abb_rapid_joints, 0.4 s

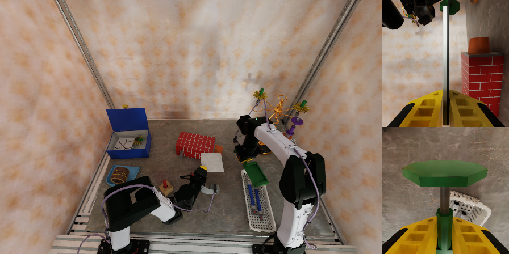R joints 14 113 99 -77 -1 -2, 358 -210 130, -2 0 -100, 29 -96 -1, 14. L joints -56 108 31 76 -34 92, 293 -15 148, 90 -44 -1, 1 5 -100, 5. Camera -86 24 823, 69 3 -72, 4 -100 -1
T_ROB_R: MoveAbsJ [14.3,112.8,99.0,-77.0,-0.5,-2.5], vmax, fine, tool0;
T_ROB_R: g_MoveTo 13.9;
T_ROB_L: MoveAbsJ [-56.1,107.8,30.5,76.2,-33.8,92.4], vmax, fine, tool0;
T_ROB_L: g_MoveTo 5.0;

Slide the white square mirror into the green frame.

T_ROB_R: g_MoveTo 0.0;
T_ROB_L: MoveAbsJ [-67.5,109.2,37.1,72.8,-53.0,91.3], vmax, fine, tool0;
T_ROB_L: g_MoveTo 0.0;
